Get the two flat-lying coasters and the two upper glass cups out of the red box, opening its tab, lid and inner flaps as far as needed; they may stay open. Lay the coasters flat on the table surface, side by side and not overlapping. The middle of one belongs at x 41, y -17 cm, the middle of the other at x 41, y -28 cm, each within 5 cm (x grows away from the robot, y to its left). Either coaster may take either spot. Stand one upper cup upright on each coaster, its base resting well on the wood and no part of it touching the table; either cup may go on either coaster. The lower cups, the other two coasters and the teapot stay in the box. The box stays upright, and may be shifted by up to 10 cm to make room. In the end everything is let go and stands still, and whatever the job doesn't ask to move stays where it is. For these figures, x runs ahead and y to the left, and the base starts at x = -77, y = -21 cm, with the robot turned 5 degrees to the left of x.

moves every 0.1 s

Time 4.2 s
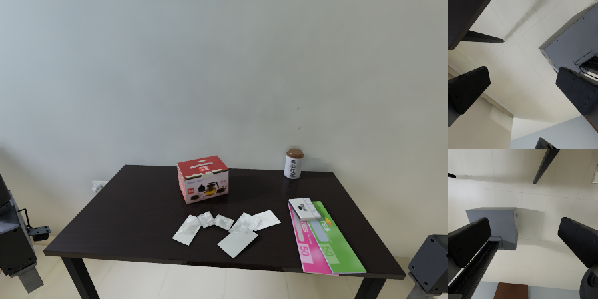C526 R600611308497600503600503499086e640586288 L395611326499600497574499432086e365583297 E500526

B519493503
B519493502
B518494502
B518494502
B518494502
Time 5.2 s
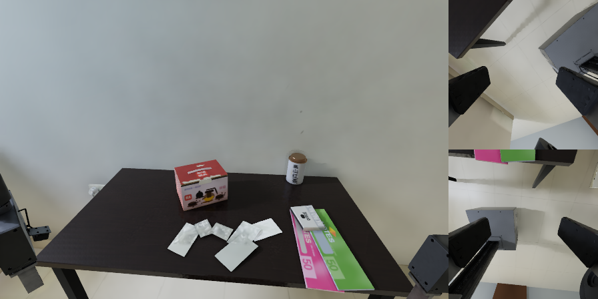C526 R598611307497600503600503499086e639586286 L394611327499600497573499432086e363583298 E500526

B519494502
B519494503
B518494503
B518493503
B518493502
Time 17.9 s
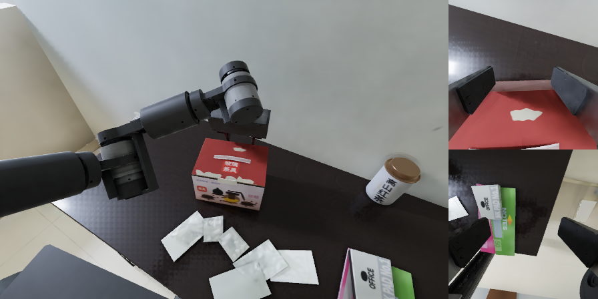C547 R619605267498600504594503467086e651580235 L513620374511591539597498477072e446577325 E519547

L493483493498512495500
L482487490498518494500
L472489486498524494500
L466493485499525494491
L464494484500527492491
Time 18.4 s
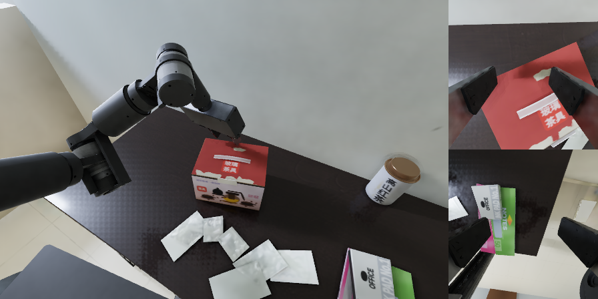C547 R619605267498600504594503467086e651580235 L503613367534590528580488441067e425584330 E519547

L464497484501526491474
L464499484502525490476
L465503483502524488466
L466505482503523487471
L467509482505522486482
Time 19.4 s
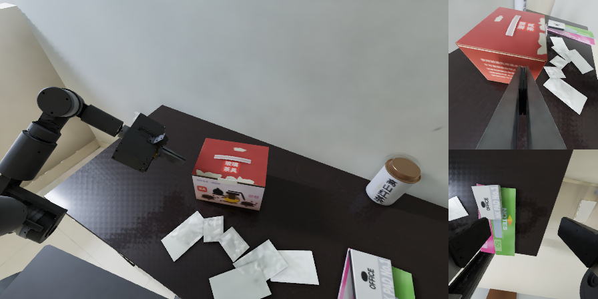C547 R619605267498600504594503467086e651580235 L469620348582556489492492401000e378607305 E519547

L498506493506511488500
L505503496505508491500
L504500498503504495500
hold
hold
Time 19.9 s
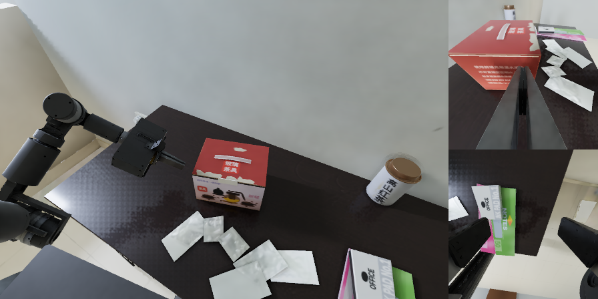C547 R619605267498600504594503467086e651580235 L470622347587547484481500402000e380611303 E519547

hold
L511505498501500501500
L523510495501501502500
L518506496
L511501498
L505496499
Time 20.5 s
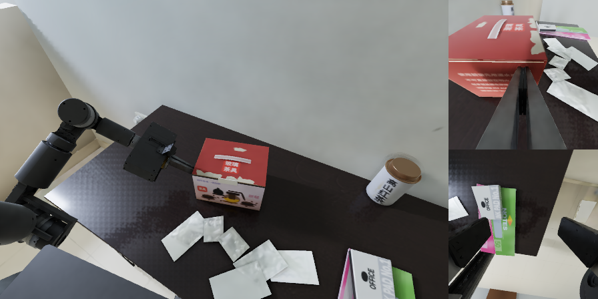C547 R619605267498600504594503467086e651580235 L477625345585549483481500402000e383612303 E519547

L502492499
L501491500
L501491500
L501490500
L501491500
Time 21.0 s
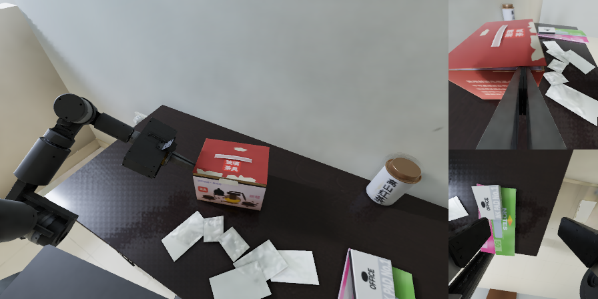C547 R619605267498600504594503467086e651580235 L478620345586549483481500402000e383611305 E519547

L497496501
L492500502
L495500501
hold
hold
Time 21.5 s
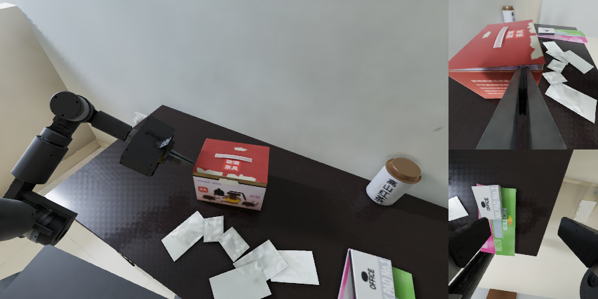C547 R619605267498600504594503467086e651580235 L477619346586549483481501402000e383611305 E519547

hold
L501505500
L503510499501501500500
L505506498
L507501498
L506496499
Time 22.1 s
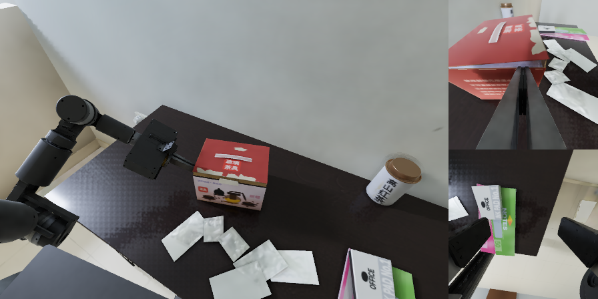C547 R619605267498600504594503467086e651580235 L478622345585549483480501402000e384612304 E519547

L504493499
L503490499
L503487500
L505489503
L507492506
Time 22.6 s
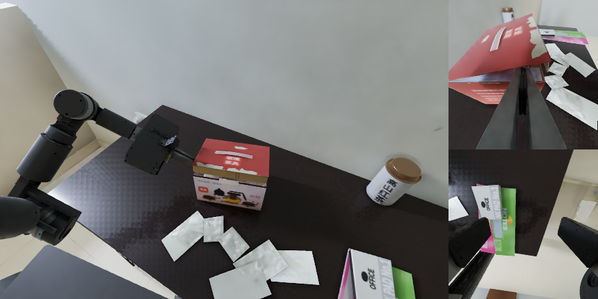C547 R619605267498600504594503467086e651580235 L481617346586549483480501402000e386610307 E519547

L511490514499499499500
L514487520
L511481522500497500500
L508474523501496501500
L509476527501496502500
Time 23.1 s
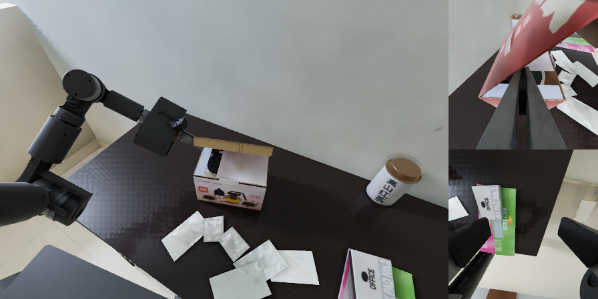C547 R619605267498600504594503467086e651580235 L486608357586549487485500401000e391604316 E519547

L510479531501495502500
L510486535501494502500
L511490538501494502500
L511495535500495502500
L510498532500495502500
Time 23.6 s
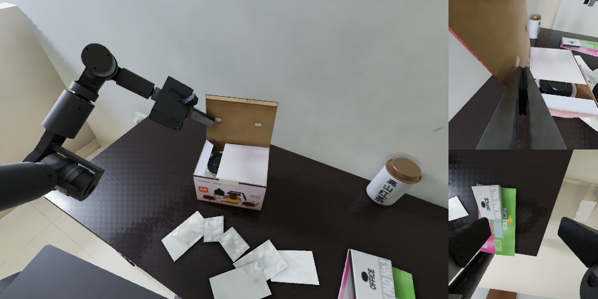C547 R619605267498600504594503467086e651580235 L491603374585552495494500400000e399594325 E519547

L506499517501497501500
L502498504
hold
hold
hold
L497500487500500504500
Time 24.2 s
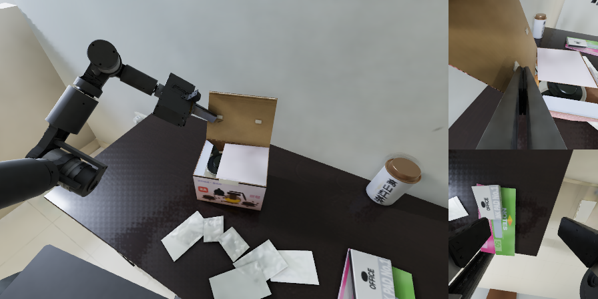C547 R619605267498600504594503467086e651580235 L492602377584554498497501400000e401592327 E519547

L495501474501501508500
L496505470502502513500
L498507470502503517500
L499509469503504521500
L499510466503504523500
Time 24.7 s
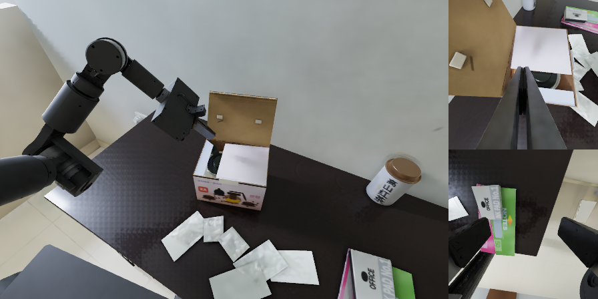C547 R619605267498600504594503467086e651580235 L491606362567574496493501400000e400589328 E519547

L498510463503504523500
L497510461503504523500
L498510464503505522500
L498510467502505520500
L499509481502504515500
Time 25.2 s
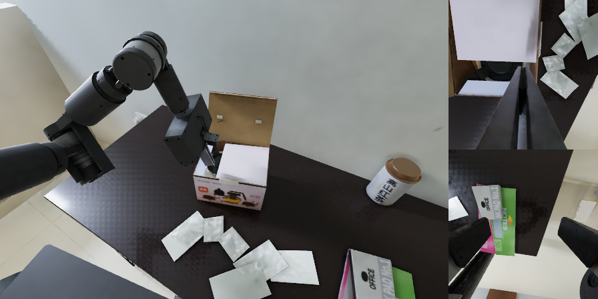C547 R619605267498600504594503467086e651580235 L490613341527596496483500401000e415578333 E519547

L500508493501503510500
L500504498500501505500
hold
hold
hold
L500511499
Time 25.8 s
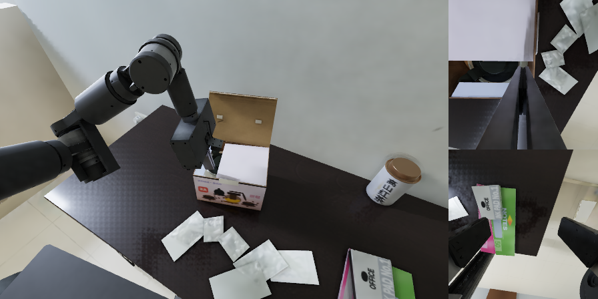C547 R619605267498600504594503467086e651580235 L490616340521598496482500402000e419577334 E519547

L500522499501501500500
L500519499
L501513499
L504506499500500498500
L506500499499500496500e501510496
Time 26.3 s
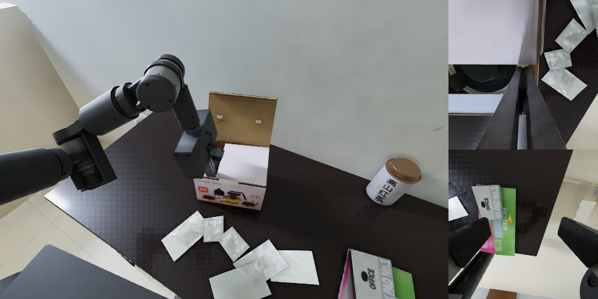C547 R619605267498600504594503467086e651580235 L491623340522597496481501402000e417583332 E519547

L507494499498500491500e492513495
L507489498497500486500
L507485498497499484500
L510481498496499482500
L515480499496500483500
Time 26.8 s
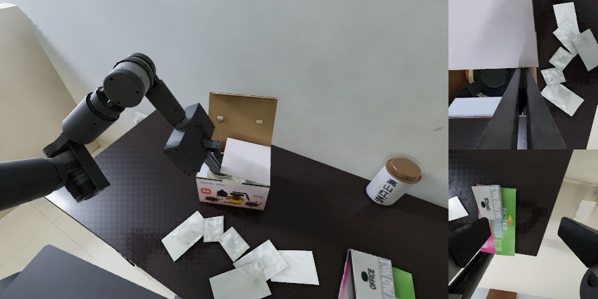C547 R619605267498600504594503467086e651580235 L496616339546589492481501402000e410590329 E519547

L520480498497500486500
L531477499497500486500
L541475500497500485500
L547480498497500487500
L550485496498500489500
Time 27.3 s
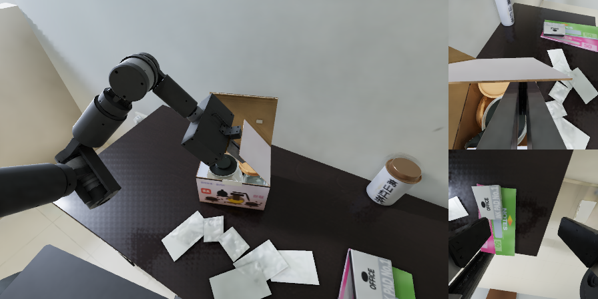C547 R619605267498600504594503467086e651580235 L517604338570571487482501402000e418593327 E519547

L551496495499500493500
L550506495
L546516496501501503500
L542524497502501508500
L533532498502500512500
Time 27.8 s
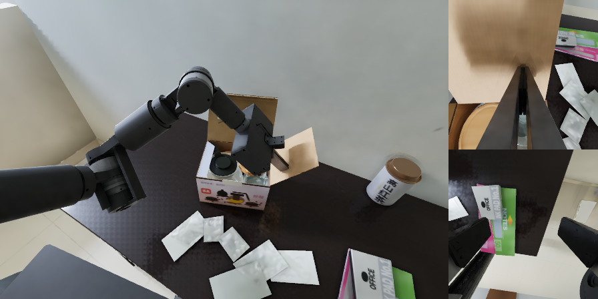C547 R619605267498600504594503467086e651580234 L541613337566574487481500402000e436590325 E519547

L525536499503500514500
L514535499503500513500e523479499
L505530499503500510500e514484500
L501515501501500505500
L501502500
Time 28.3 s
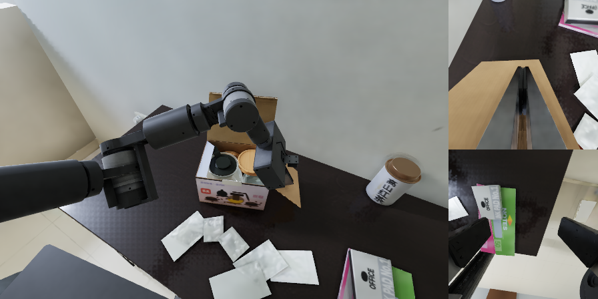C547 R619605267498600504594503467086e651580234 L546627337552585491481501402000e446582324 E520547

hold
hold
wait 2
L499488500501500501500
L499476500501499503500
L491476503502499504500
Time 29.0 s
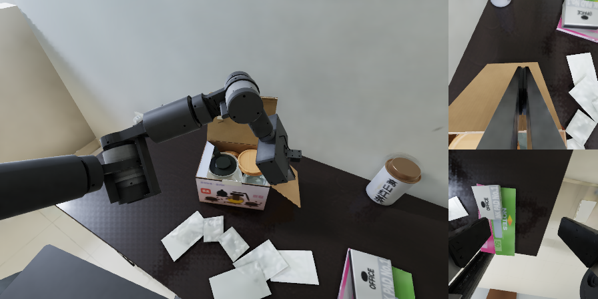C547 R619605266498600504594503467086e651580234 L546621337550586492481502402000e446578325 E520547

L483479506503500505500
L465483513504499507514
L451485518505499508506
L445491520505499509510
L443493520505499509513
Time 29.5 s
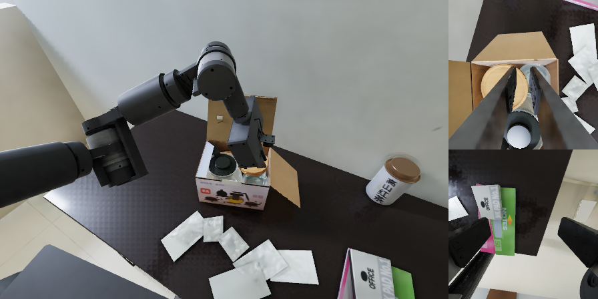C547 R619605267498600504594503467086e651580235 L523614344536593500482507402017e437573330 E519547

L442496520505499508540e474506507
L443499519505498508536e475510505
L443501518505499509539
L442502520505499509526
L442503519505499508511
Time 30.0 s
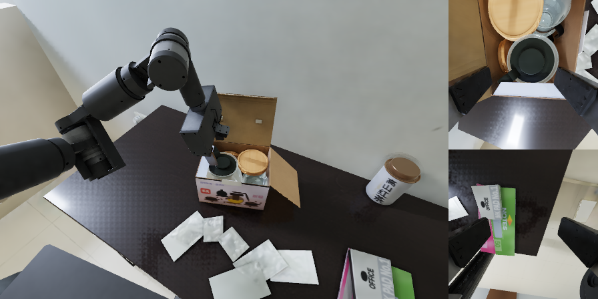C547 R619605267498600504594503467086e651580235 L495613354523597509483513402081e423575334 E519547

L442504519506499508505
L442502519506499508500e468507500
L442500518505499507500e468506498
L443497518503499505500
L444494519503499504500
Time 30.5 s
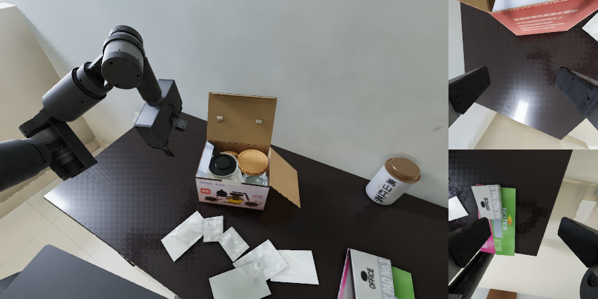C547 R619605267498600504594503467086e651580235 L460613365509598519481520404085e402576334 E519547

L456494514502499502500
L467494510501499501500
L484497505
L496499501
hold
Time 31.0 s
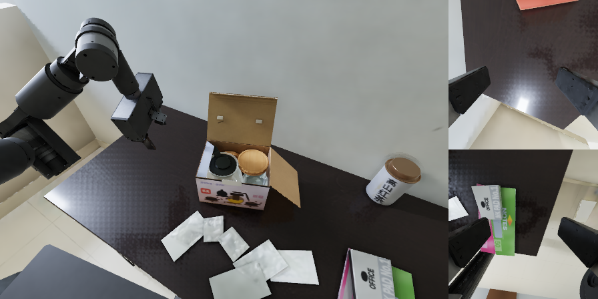C547 R619605267498600504594503467086e651580235 L449611368507598520482521404085e392575332 E519547

hold
B504502506
B507506511
B511509514
B513512518
B514514519
B514514519
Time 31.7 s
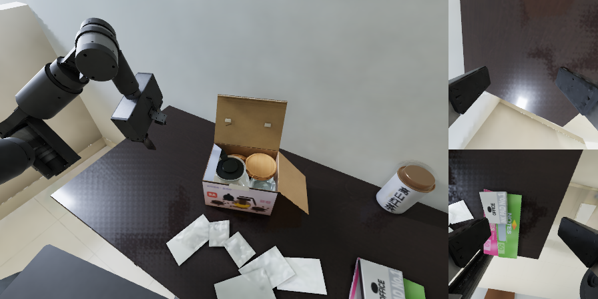C547 R619607267498600504595503468086e650582235 L447613368507598520483521404085e392577332 E519547

B514514519
B514514519
B514514519
B514514519
B514514519
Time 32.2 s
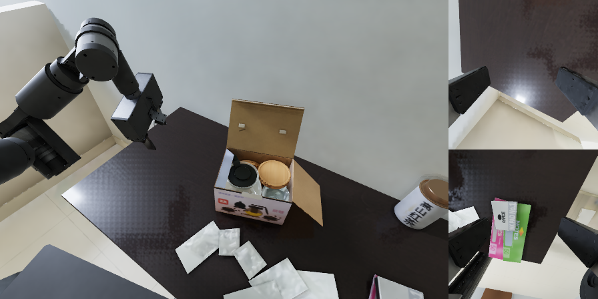C546 R616604271498600504594503467086e648579238 L446610374508598520482521404085e390574338 E519547

B514514519
B514514519
B514514519
B514514519
B514514519
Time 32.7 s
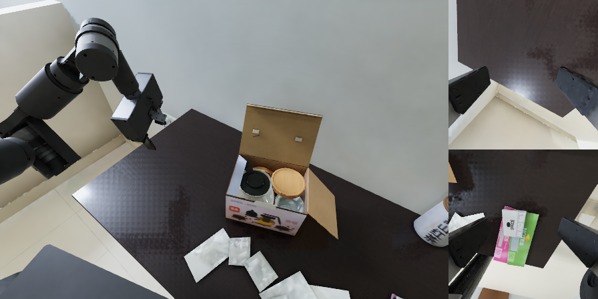C546 R620603273498600504594503467086e651578241 L449609376507598520482521404085e393573340 E519547

B514514519
B514514519
B514514519
B514514520
B514514520
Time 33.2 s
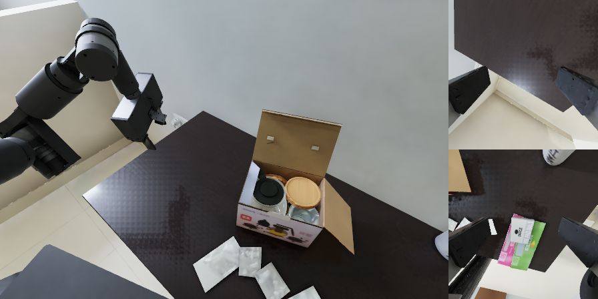C547 R619606266498600504594503466086e650581234 L450612370508598520481521404085e393576335 E519547

B514513519
B514513519
B514513519
B514514519
B514514519
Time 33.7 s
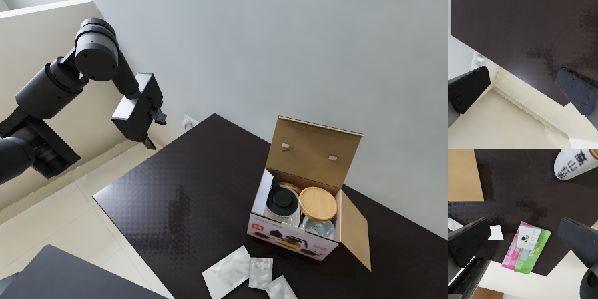C546 R615606266498600504594503466086e646581233 L446612369508598520481521404085e389576334 E519547

B514514519
B514514519
B514514519
B514514519
B514513519
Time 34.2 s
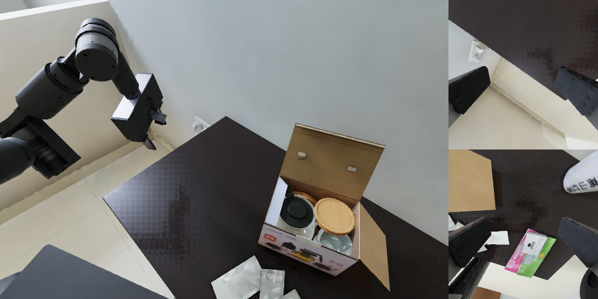C546 R618604269498600504595503468086e649579237 L447610370507598520483521404085e391574334 E519547

B514513519
B514513519
B514514519
B511510514
B508507509
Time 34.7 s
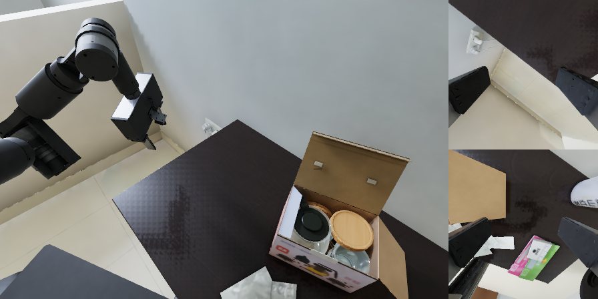C547 R619605270498600504595503468086e651580238 L448611370507598520483521404085e392575334 E519547

B504503505
hold
hold
hold
E228540
